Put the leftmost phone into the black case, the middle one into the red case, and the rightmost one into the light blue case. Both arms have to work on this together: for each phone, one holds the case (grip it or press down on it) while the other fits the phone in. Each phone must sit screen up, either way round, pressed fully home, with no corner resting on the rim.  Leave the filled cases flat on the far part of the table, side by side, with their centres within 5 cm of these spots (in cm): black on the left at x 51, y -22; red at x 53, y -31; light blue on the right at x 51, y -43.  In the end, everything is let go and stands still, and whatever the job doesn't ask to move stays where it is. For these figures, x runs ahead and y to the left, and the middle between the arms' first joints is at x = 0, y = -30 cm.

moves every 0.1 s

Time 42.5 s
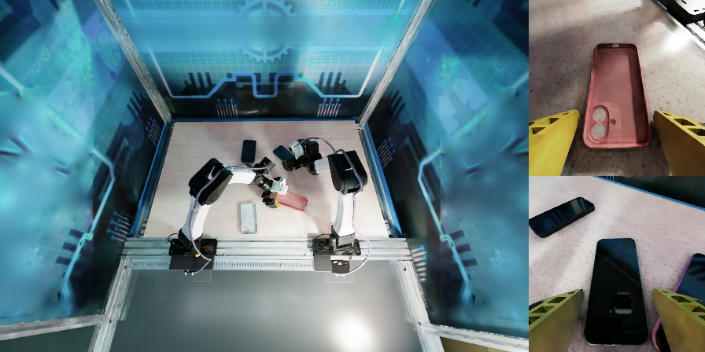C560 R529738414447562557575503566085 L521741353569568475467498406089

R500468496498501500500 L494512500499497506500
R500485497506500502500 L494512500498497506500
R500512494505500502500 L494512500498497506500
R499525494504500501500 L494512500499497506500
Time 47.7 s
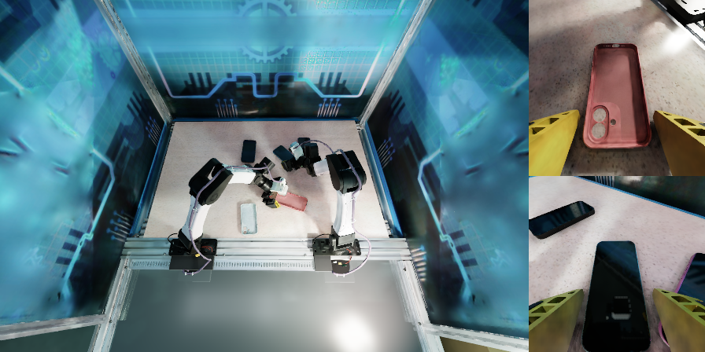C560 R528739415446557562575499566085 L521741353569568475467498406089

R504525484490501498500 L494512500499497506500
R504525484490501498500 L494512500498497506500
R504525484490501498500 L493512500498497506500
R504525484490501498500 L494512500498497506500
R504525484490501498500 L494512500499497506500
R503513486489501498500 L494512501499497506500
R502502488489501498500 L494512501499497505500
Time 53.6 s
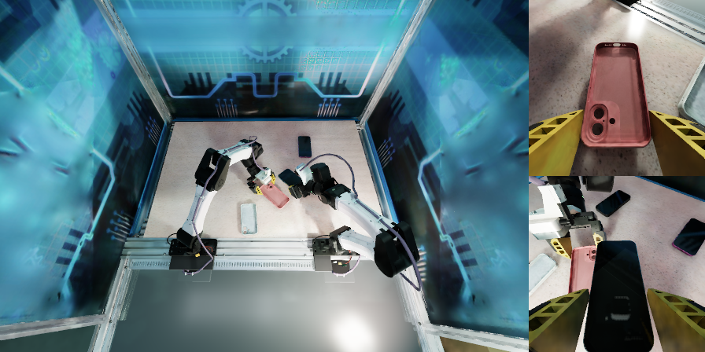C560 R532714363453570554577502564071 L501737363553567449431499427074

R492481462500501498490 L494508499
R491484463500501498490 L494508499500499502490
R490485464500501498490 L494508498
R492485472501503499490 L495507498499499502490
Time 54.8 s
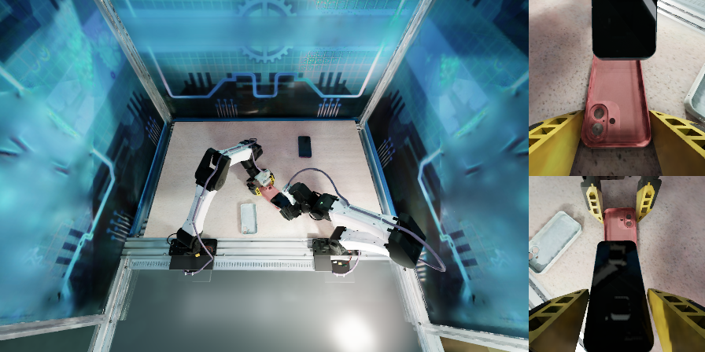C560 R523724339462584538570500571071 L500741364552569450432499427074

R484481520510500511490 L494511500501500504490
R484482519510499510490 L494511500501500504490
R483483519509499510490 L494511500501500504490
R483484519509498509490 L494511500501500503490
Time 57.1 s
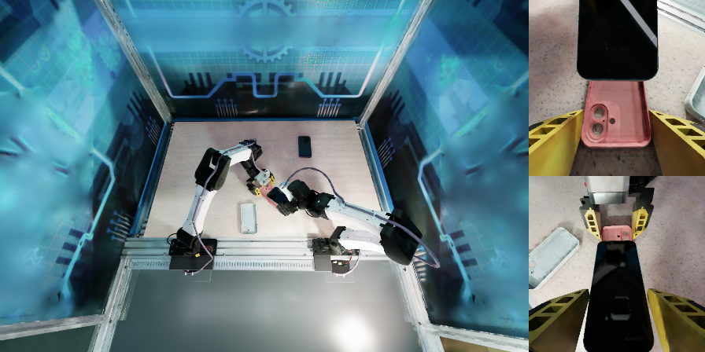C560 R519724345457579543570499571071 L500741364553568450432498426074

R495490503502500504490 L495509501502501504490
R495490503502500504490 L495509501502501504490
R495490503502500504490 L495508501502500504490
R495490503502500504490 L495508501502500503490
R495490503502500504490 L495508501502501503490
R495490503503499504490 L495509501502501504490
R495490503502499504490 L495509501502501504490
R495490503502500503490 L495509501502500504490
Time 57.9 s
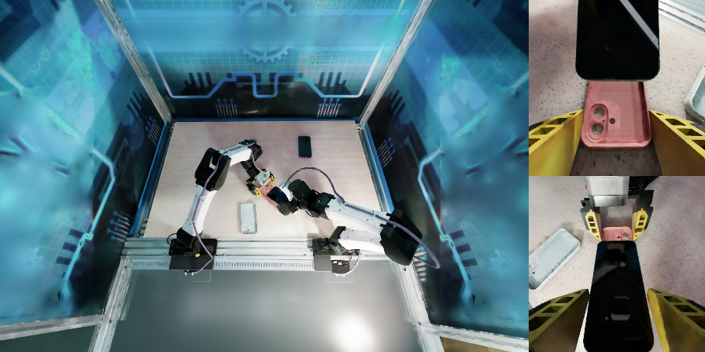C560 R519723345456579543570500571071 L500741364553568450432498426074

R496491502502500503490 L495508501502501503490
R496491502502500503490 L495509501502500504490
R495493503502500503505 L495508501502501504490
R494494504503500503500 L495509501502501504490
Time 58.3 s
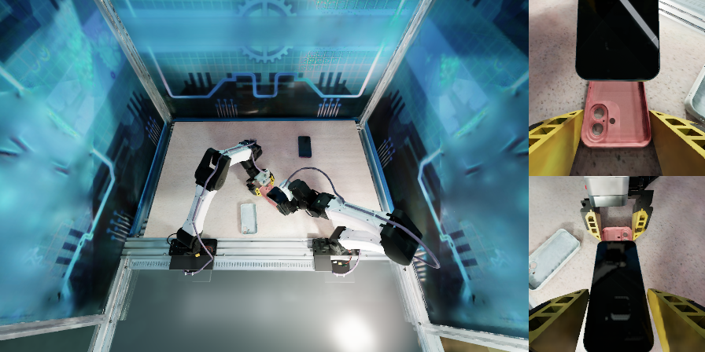C560 R519723346456579544570500571071 L500741364553568450432498426074

R493497505503500503500 L495509501502501504490
R493500506503499503500 L495509501502501504490
R494503505502500503500 L495509501502500504490
R495508504 L495509501502500503490
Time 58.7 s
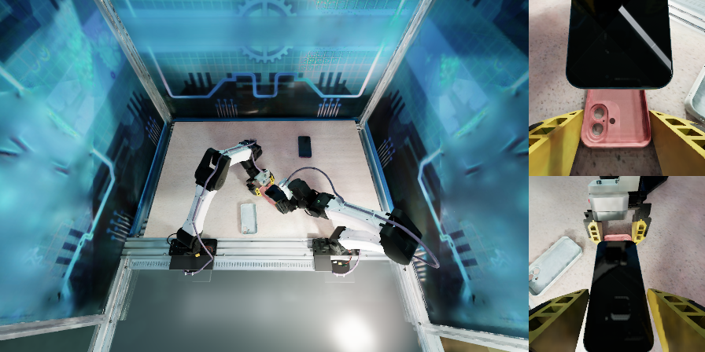C560 R517722347453576546570500571071 L500741364553568450432498426074

R496512503 L495508501502501503490
R497512503500499500500 L495509501502501504490
R497511503501499501500 L495509501502501504490
R496510504 L495508501502500503490
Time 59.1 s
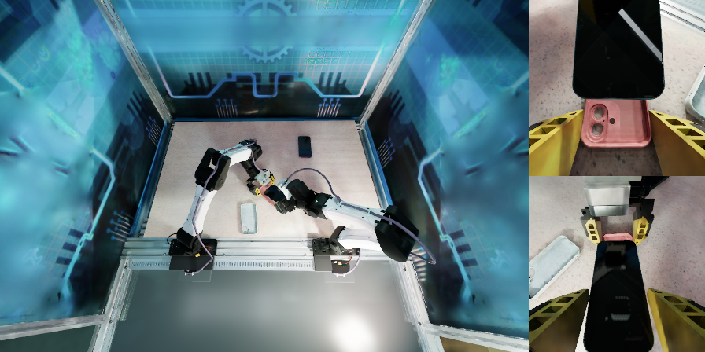C560 R516725348453575546570500571071 L500741364553568450432498426074

R496509503 L495508501502501503490
R495509504501499501500 L495509501502501504490
R495509504501499502500 L495509501502501504490
R496510504 L495509501502500503490
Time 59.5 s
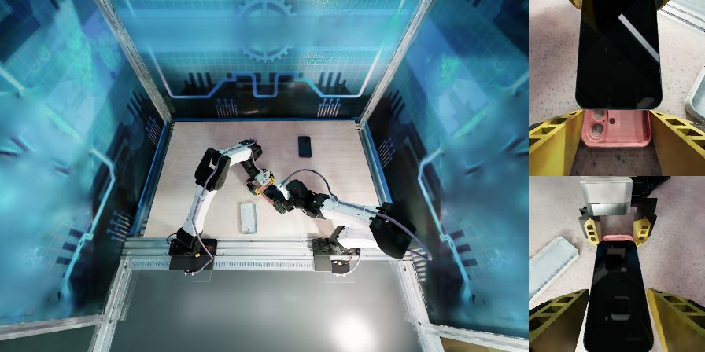C560 R515727349452575546570500571071 L500741364553568450432498426074

R495510504 L495509501502500504490
R494509504 L495509501502501504490
R494507504 L495509501502501504490
R494506505 L495508501502500503490
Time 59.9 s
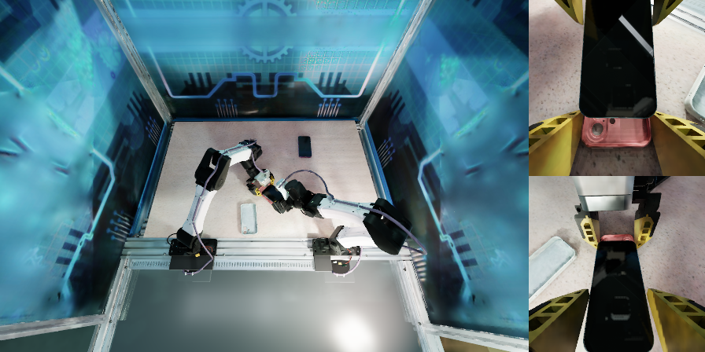C560 R514729350452575546570501571071 L500741364553568450432498426074

R493505505 L495509501502501503490
R492505506 L495509500502501504490
R492504507 L495509501502501504490
R490502508 L495509501502501503490
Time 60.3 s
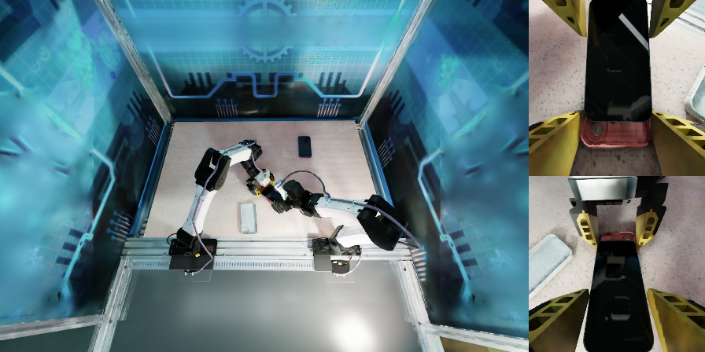C560 R513732351453576546570501571071 L500741364553568450432498426074

R490499509502500502500 L495508501502500503490
R488498510502500503500 L495508501502500504490
R487497510502499502500 L495508501502500504490
R487497510502499502500 L495508501502500504490
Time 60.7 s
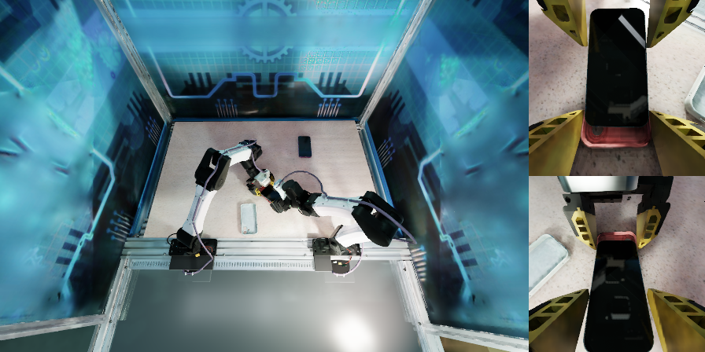C560 R512733352453576546570500571071 L500741364553568450432499426074

R486496511502499503500 L495508501502500504490
R486497511502499503500 L495509501502500504490
R486497511502499502500 L495509501502500504490
R486497510 L495508501502500504490
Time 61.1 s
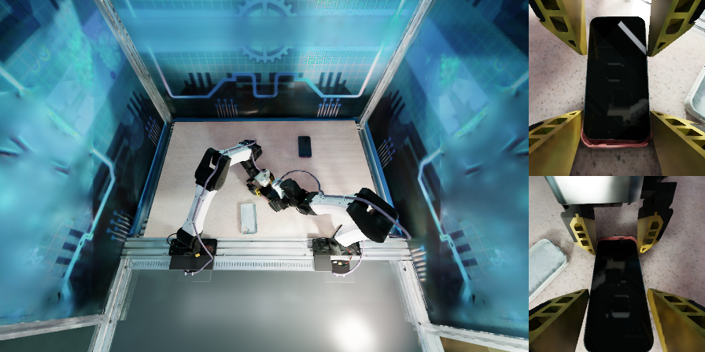C560 R510734354453575546570500571071 L500741364553568450432499426074

R487498510 L495509501502500504490
R488498510 L495509501502500504490
R487499510 L495508500501500504490
R485499512 L495508500501500504490
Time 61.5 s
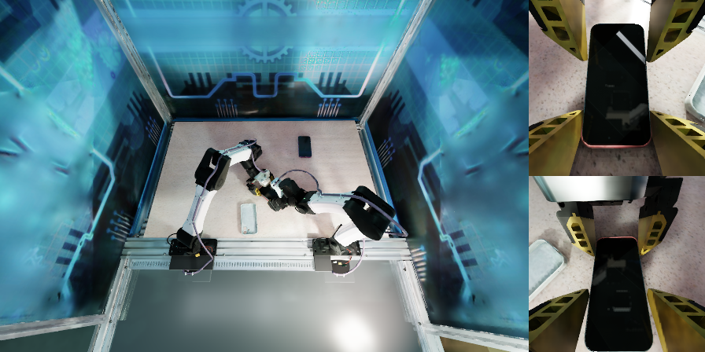C560 R510735355454576545570500571071 L500741364553569450432499427074

R484497513502499503500 L495508500501500504490
R482495515503499504500 L495508500501500504490
R500500500500500500500 L496508500501500504490
R500500500 L496508499501500504490
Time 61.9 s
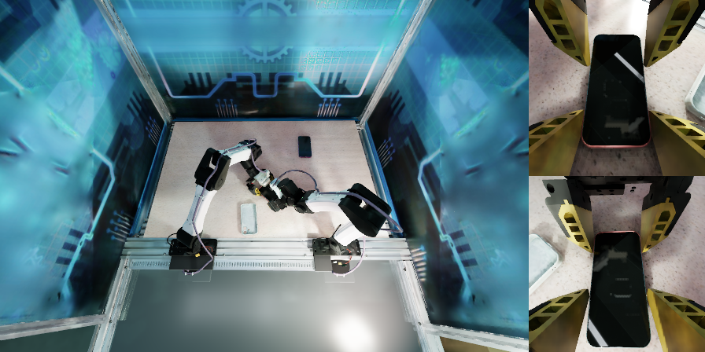C560 R510738355455578544570500571071 L500741364553569450432499427074

L496508499501500504490
L496508500501500504490
R497496503502500502500 L496508499501500504490
R494494506503500504500 L496508499501500504490
R494494506503500504500 L496508500501500504490
R495494505503500504500 L496508499501500504490
R495494505503500504514 L496508499501500504490
R494494505503500504512 L496508499501500504490
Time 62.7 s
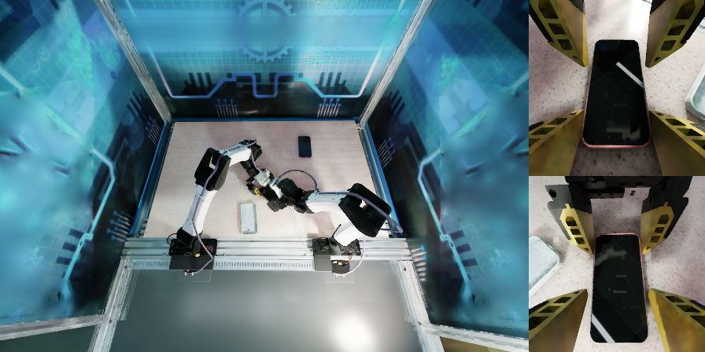C560 R509737356454576545570500571079 L500741364553569450432499427074

R496495504503500504507 L496508500501500504490
L496508499501500504490
R502503498 L496508499501500504490
R504505497 L496508499501500504490
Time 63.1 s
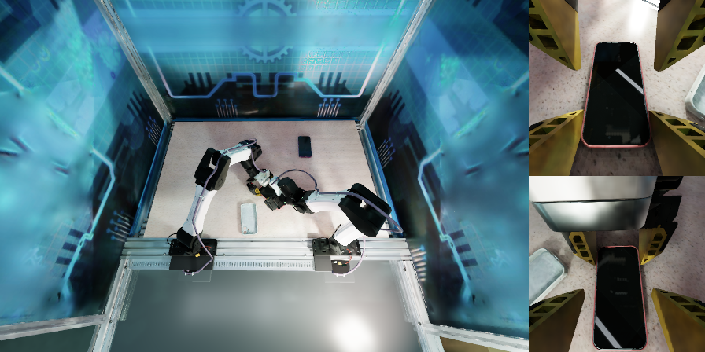C560 R507734357451573548570500571083 L500741364553569450432499427074

R509501492 L496508499501500504490
R514495488499500499500 L496508499501500504490
R518490483500500500500 L496508499501500504490
R521490480 L496508499501500504490
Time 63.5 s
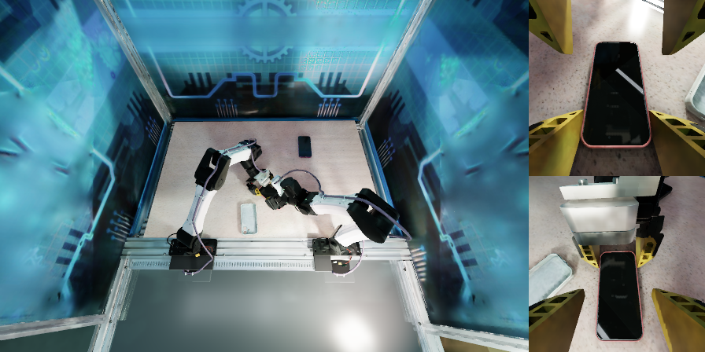C560 R508728356447568551570501571083 L500741364553569450432499427074

R516503485497500496495 L496508499501500504490
R511515490494500494495 L496508499501500504490
R509529492493500493490 L496508499501500504490
R508535493493500492490 L496508500501500504490
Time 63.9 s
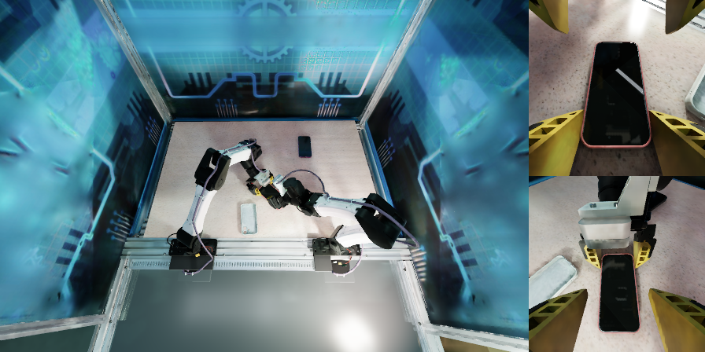C560 R509727356447567552570501571073 L500741364553569450432499427074

R511538490492500492490 L496508499501500504490
R513536488492500492490 L496508500501500504490
R516534485492500492490 L496508499501500504490
R516533485492500491490 L496508500501500504490
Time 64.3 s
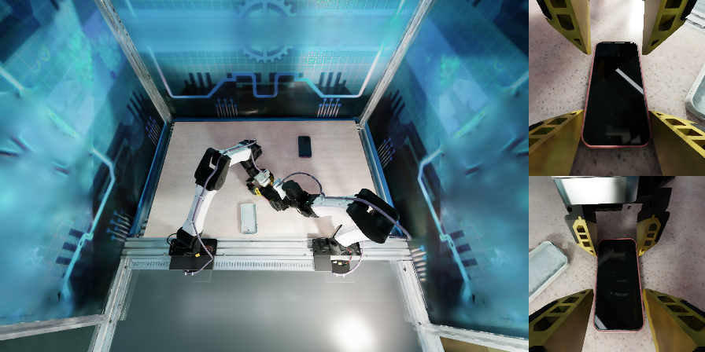C560 R511734354450572548570500571058 L500741364553569450432499427074

R516533485492500491490 L496508500501500504490
R515530486492500492490 L496508499501500504490
R514527487493500493490 L496508500501500504490
R513524488494500493490 L496508499501500504490
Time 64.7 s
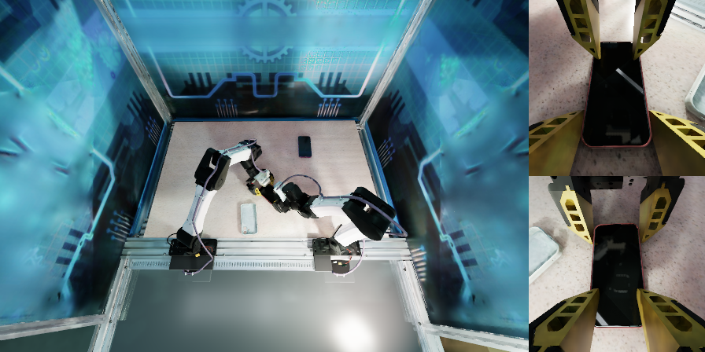C560 R512739352453575546570500571043 L500741364553569450432499427074

R514525487493500493492 L496508499501500504490
R516527485492500492500 L496508499501500504490
R517530483491500491500 L496508499501500504490
R519532482490500490500 L496508499501500504490
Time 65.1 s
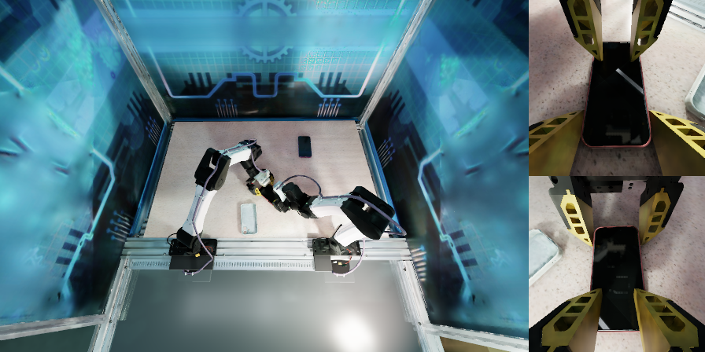C560 R512739353452574547570500571037 L500741364553569450432499427074

R520533481490500489500 L496508500501500504490
R521533480489500489500 L496508500501500504490
R521533479489500489500 L496508500501500504490
R522533479489500489500 L496508499501500504490
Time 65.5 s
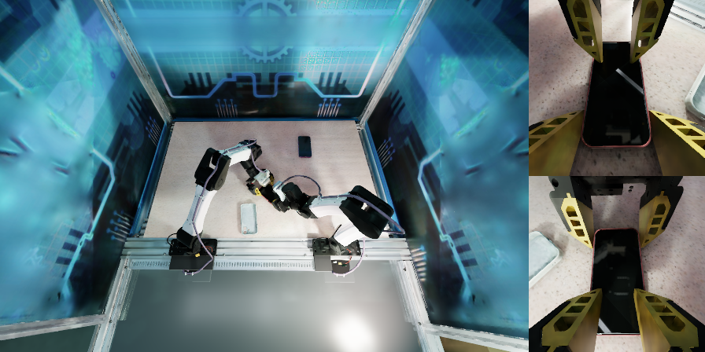C560 R511738353451573548570500571037 L500741364553569450432499427074

R522533479489500488500 L496508499501500504490
R522533479489500488500 L496508500501500504490
R522533479489500488500 L496508499501500504490
R522533479489500488500 L496508499501500504490
R522533479489500488500 L496508499501500504490
R519518482492500491500 L497506499500500503490
R517503485495500494500 L498504499499499502490
R516501485495500495500 L498504499
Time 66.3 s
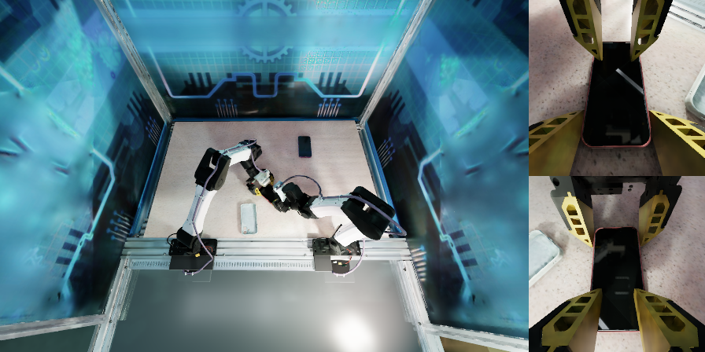C560 R512737353451573548570500571037 L500741364553569450432499427074

R511488490498500498500 L498502499499499501490
R508481494500500500500 L499500499498499500490
R508487494499500499500 L500499499
R518487502498503498507 L500499499
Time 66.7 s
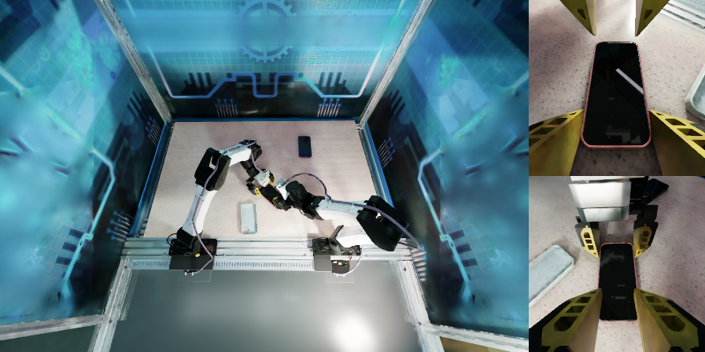C560 R512729353447568552570501571038 L500741364553569450432499427074

R528489509496507496507
R534487513495509495500
R532489518495509496511
R531497521495509496511
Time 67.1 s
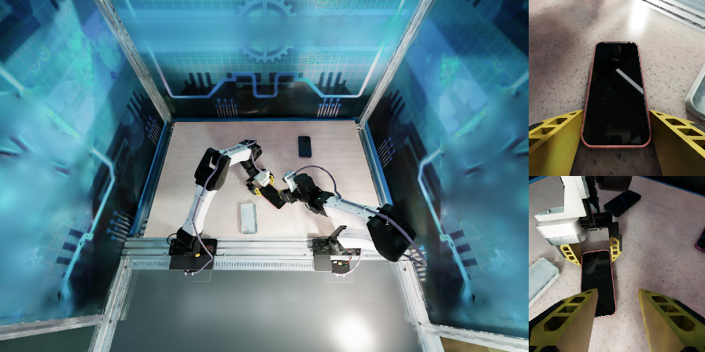C560 R522722362454566559579501561051 L500741364553569450432499427074

R532505523494510495506
R524508515494507495500
R522508517493506496511 L499493499497498498490
R524508520493507497511 L499486499496499498490
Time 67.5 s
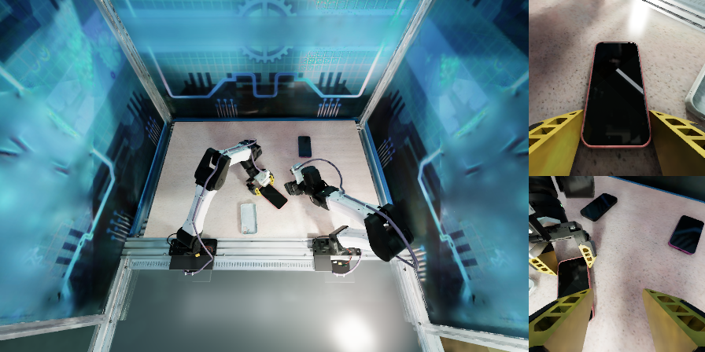C560 R530721371462567564586500552061 L500741364553569450432499427074

R528507526494510497506 L499480498496499497490
R521507518494507497500 L501478496496499497490
R520506519494507498511 L501463496494499495490
R522505522495508498511 L500449496492499493490
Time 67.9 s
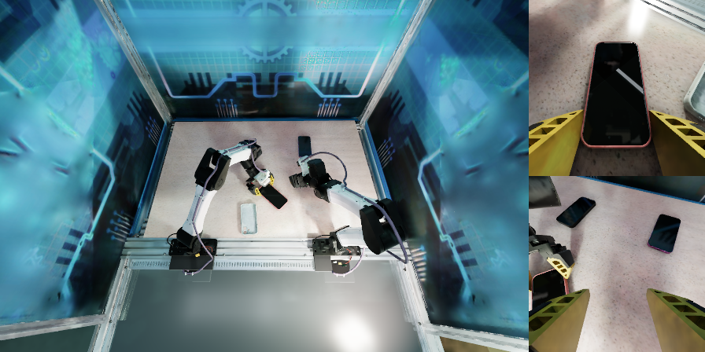C560 R538720380469567567591500541072 L500740364553569450432498427074

R527505528495510498506 L501435497490499490490
R521507520495507498500 L501438496490499489490
R520506521495508499511 L501443498490494489490
R522505524495509499511 L502450499490490490490
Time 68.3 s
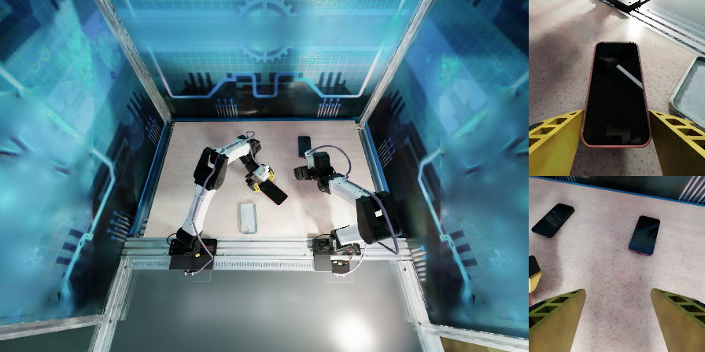C560 R546720389477568570595500531082 L499733365554566448432497427074

R526504531496511499506 L504451502491486490490
R522505524496509499500 L505451502493487490490
R523506523495510499508 L506451506495482489490
R525506525495511499508 L508451512498478488490
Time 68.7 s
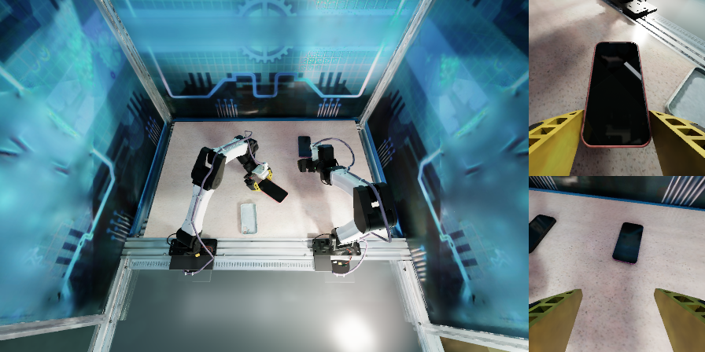C560 R553718399483568572597500522091 L498731365559564450441492420074

R523506523495511500500 L509453513499479488490
R516509511495508500500 L511454521501477488490
R508512500494505499500 L513457526502474487490
R505513496494503499500 L512459528502471488490
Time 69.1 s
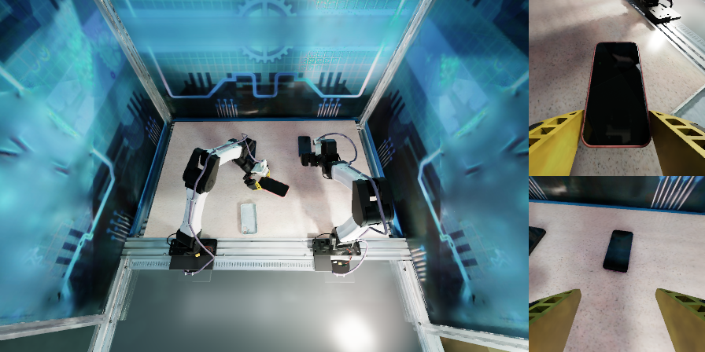C560 R557717404486567573598501517092 L499730368567565464460490409074

R505513496494503499500 L513458532503470487490
R504513496494503499500 L514457537506470487490
R504513496494503499500 L513457539507470488490
R504513496494503499500 L511458540508470489490
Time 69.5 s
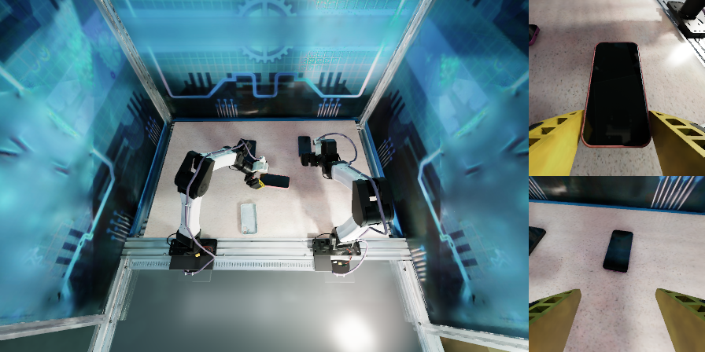C560 R557717404486567573598501517092 L500731374574565484490488401074

R504513496494503499500 L511457542509470489490
R505513496494503499500 L511456542511471489490
R504512496494503499500 L512454542512471490490
R504509497495502499500 L512453542513472490490
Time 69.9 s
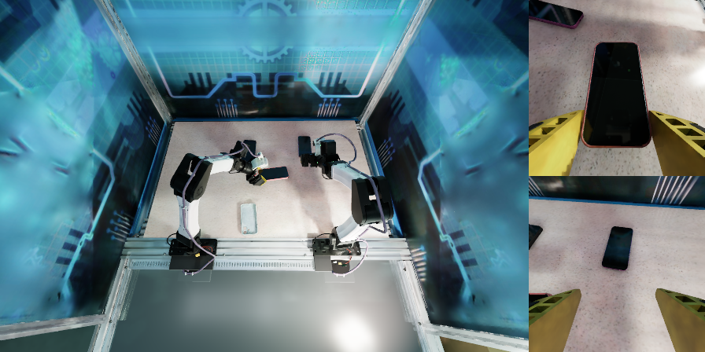C560 R557719404487568572599502516092 L500733382573568507521488403074

R503506498496502499500 L513451542514472490490
R503505498497502499500 L513450541514472490490
R503504498497502499500 L512449542515472490490
R503505498497502499500 L511447543515471491490
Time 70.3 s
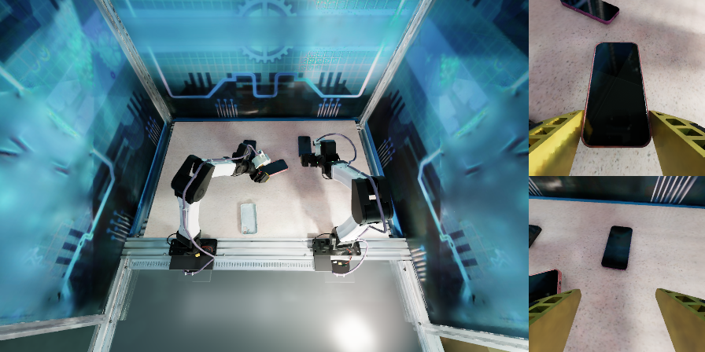C560 R557719404488569572599502516092 L501735389565571527547490412074

R503505498497501499500 L510445544516471491490
R502505498497501499500 L510446545516471491490
R502505498497501499500 L509446546517470491490
R502505498497501499500 L509446548517470491490
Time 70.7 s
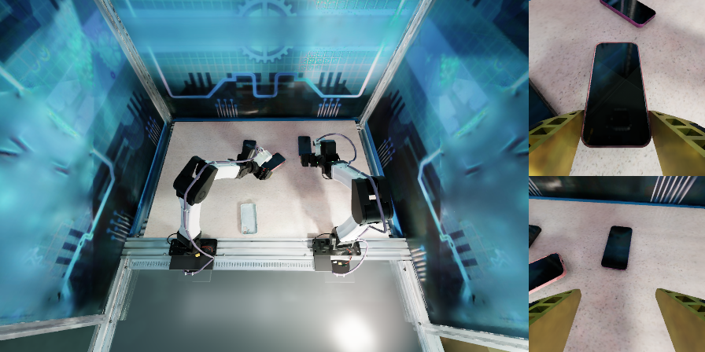C560 R557719404488569572599502515092 L501735395552573545570495428074

R502505498497501499500 L510445550517469491490
R502505498497501499500 L511446553517469491490
R502504498497501499500 L510452551516469491490
R502503498 L507458547514469492490
